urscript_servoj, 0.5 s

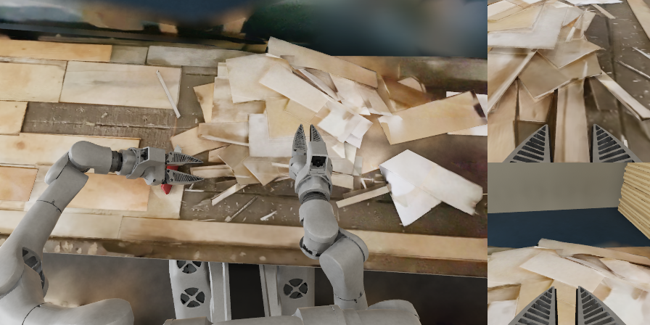R joints -96 -6 -12 -160 27 -68 -43, 475 -188 182, 88 -10 -46, -12 -99 0, 20. L joints 43 63 52 -85 -32 -8 -63, 432 119 18, 1 -82 -58, -100 -1 0, 42. Camera 86 14 1151, 30 -3 -95, -7 -100 1
servoj([-1.6743, -0.1105, -0.2057, -2.8005, 0.4655, -1.1818, -0.7512]) # right
rq_move(213) # right
servoj([0.7443, 1.0916, 0.9108, -1.4816, -0.5654, -0.1465, -1.0977]) # left
rq_move(165) # left

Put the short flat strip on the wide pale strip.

rq_move(212) # right
servoj([0.7418, 1.0902, 0.9110, -1.4809, -0.5654, -0.1470, -1.0978]) # left
rq_move(164) # left
